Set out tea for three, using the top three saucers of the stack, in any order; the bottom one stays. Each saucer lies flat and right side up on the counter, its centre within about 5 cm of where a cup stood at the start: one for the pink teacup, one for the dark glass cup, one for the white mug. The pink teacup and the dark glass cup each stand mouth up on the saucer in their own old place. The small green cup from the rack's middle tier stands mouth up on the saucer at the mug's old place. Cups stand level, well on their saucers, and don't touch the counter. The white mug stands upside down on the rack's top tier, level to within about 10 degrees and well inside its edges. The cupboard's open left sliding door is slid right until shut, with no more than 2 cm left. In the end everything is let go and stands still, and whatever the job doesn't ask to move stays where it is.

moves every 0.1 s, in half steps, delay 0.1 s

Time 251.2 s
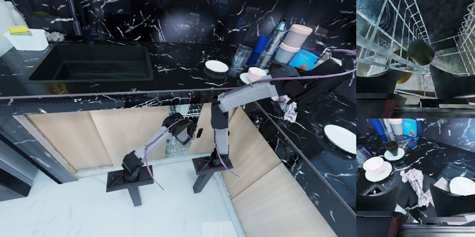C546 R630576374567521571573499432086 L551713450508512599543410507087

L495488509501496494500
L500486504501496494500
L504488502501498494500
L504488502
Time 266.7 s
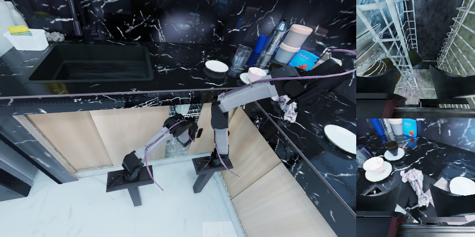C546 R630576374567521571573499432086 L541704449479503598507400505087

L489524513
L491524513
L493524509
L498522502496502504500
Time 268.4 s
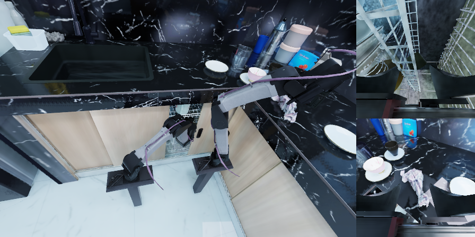C546 R630576374567521571573499432086 L540707451479503598508400505087

L494500521501496508500
L490500523501496512500
L486500525501496514500
L488500521499496512500
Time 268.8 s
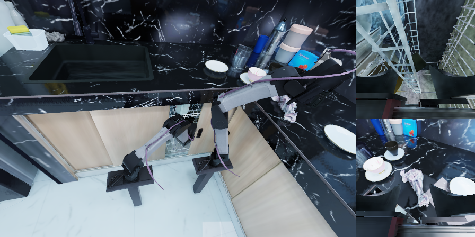C546 R630576374567521571573499432086 L540707453478502598511401504087

L492498517501498510500
L495498511499498506500
L495502507499500506500
L492506503495500509500
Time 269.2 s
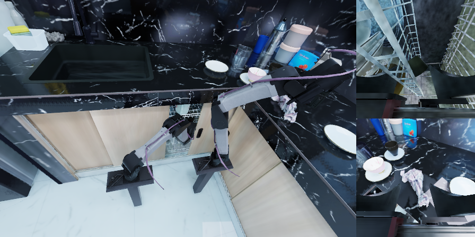C546 R630576374567521571573499432086 L539707455477501597516401505087

L492510503493500513500
L490510501491500513500
L488510501491500513500
L488508501491500513500
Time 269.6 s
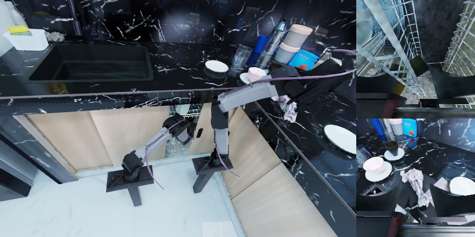C546 R630576374567521571573499432086 L539708455477502597519402506087

L488508499493500511500
L485508493493498509500
L483508490495498507500
L482508484494496505500
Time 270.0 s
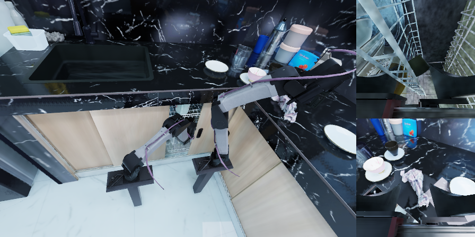C546 R630576374567521571573499432086 L540708456478503598520402507087

L482512480494496503500
L482512476494494501500
L479512472494492499500
L477512472494490499500
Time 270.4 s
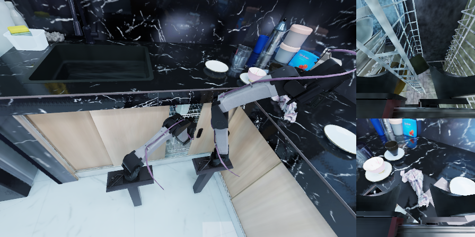C546 R630576374567521571573499432086 L540708454480504598519402508087

L473512472494488501500
L470512475494486501500
L466510475494484503500
L462510475494484505500
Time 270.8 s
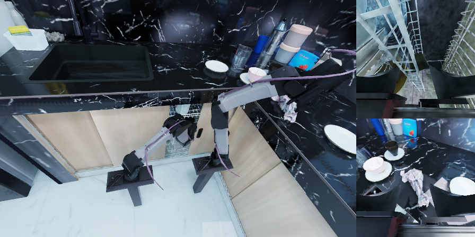C546 R630576374567521571573499432086 L540708451479505598516402509087

L460510478492482505500
L460510478493482507500
L460508478493482507500
L466508475495484507500
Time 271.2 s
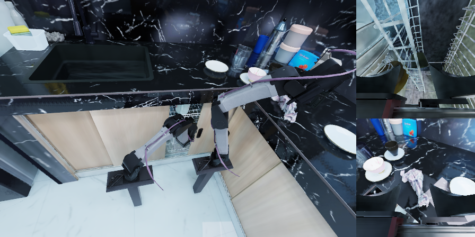C546 R630576374567521571573499432086 L537710448474508596517402513087

L476486482502484498500
L491474487507488485500
L503468486512492477500
L509464485514494475500
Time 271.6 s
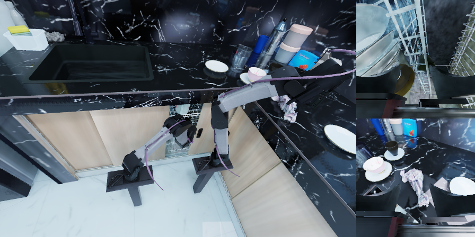C546 R630576374567521571573499432086 L533714446469510595519403516087

L511464487512496475500
L505468491510496481500
L501470494509496485500
L501470494507496489500
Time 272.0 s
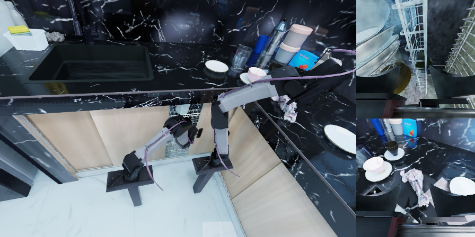C546 R630576374567521571573499432086 L535712445469509595511401513087

L501472494505496491500
L501472494505496493500
L501472494505496493500
L502472496505496493500
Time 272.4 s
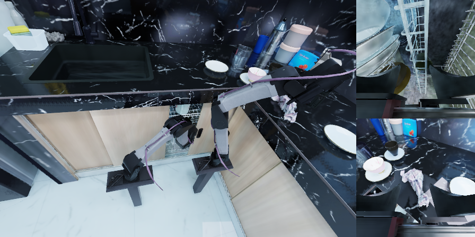C546 R630576374567521571573499432086 L534713445469509595510401513087

L502472502505498493500
L502474504506498495500
L502484504
hold
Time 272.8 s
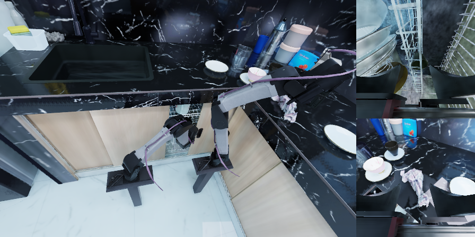C546 R630576374567521571573499432086 L535709445468508594506401510087

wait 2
L504502504500504500500
L509500507
L513500515502510500500
L520498520502514500500
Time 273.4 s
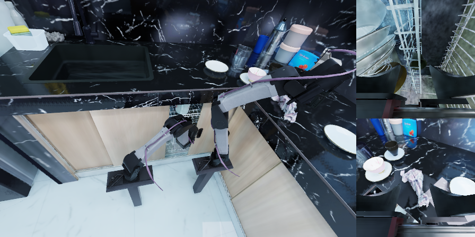C546 R630576374567521571573499432086 L535708445467507594505401509087

L524500526502516502500
L523504530502516504500
L513510535501512508500
L501522536499508514500
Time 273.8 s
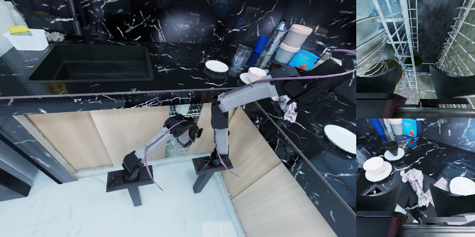C546 R630576374567521571573499432086 L539704447473504596503400506087

L493532535498506518500
L491530535498504518500
L489530535496502520500
L485530538496502520500
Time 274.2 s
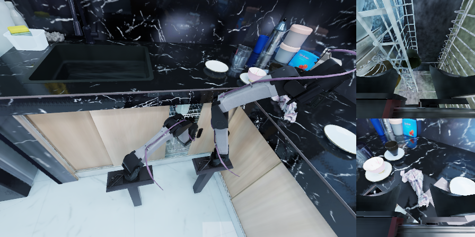C546 R630576374567521571573499432086 L540704451476502597509401505087

L481528536497500516500
L479528532497498512500
L475528528495498511500
L472530525495496511500
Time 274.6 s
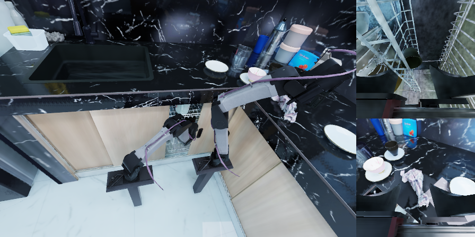C546 R630576374567521571573499432086 L542704452478502598515401505087

L468534523491498515500
L466540521488498519500
L464542521486498521500
L467536517488498521500
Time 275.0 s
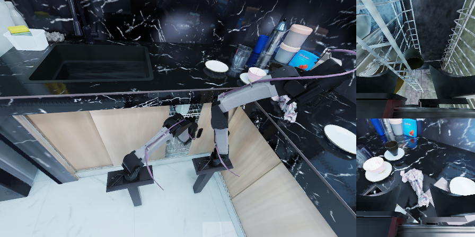C546 R630576374567521571573499432086 L540706453478504598519402508087

L483530508489500515500
L492526501491502513500
L492522497495502507500
L493518495496502504500
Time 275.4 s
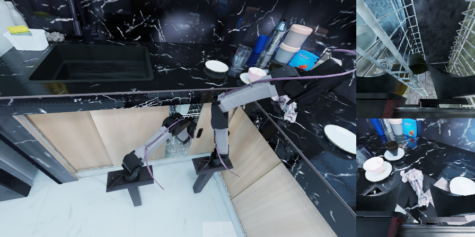C546 R631576374567521571573499432086 L538708455476506597524404512087

L493516489
L495514486496500500500
L493514485
L494514482496498498500
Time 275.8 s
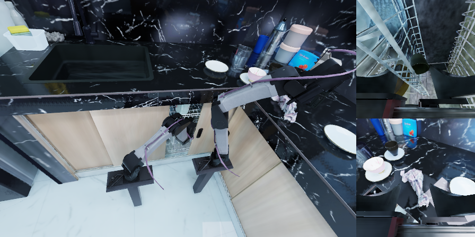C546 R631576374567521571573499432086 L537709454476506597524404512087

L494516478
L494516476
L492516479496498500500
L492518479494496501500
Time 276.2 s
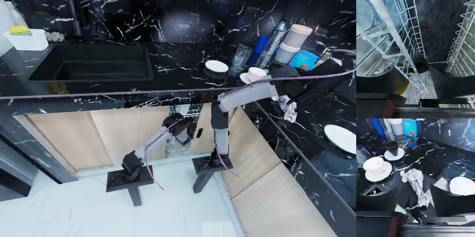C546 R631576374567521571573499432086 L537709451476507597523403512087

L490518483494496501500
L493518487
L497518492496502504500
L504518496497506506500
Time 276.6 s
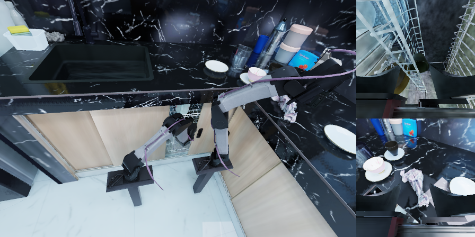C546 R631576374567521571573499432086 L537708449475508597521403513087

L508518497495510509500
L514518499495512509500
L518518500495516511500
L522516502495516511500
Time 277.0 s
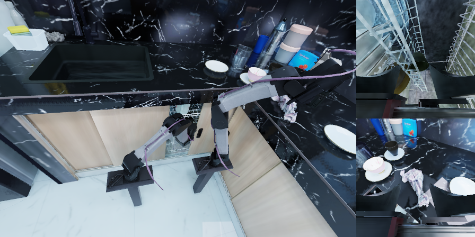C546 R631576374567521571573499432086 L537709449477508597523404513087

L522514504497516510500
L520514504497516510500
L518510504498514504500
L514508503500510498500
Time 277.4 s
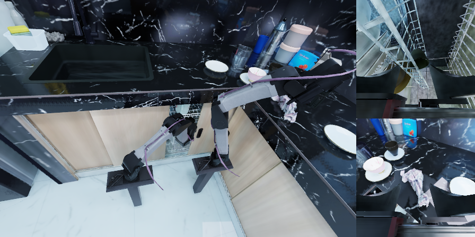C546 R631576374567521571573499432086 L540709449482508598526404513087

L512504503501508494500
L510502501503506490500
L510506501503504492500
L508508501501504494500
